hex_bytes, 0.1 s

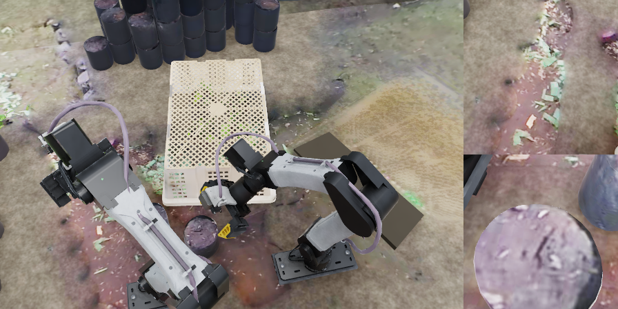R -47 946 446, -68 66 -32, -49 -7 87, 94. L -315 703 436, -50 71 50, 70 -1 71, 94. Camera 1084, 0 83 56, 100 0 0

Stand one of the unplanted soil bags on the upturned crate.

7E47F684E80C7FE81300280080080080080080000B
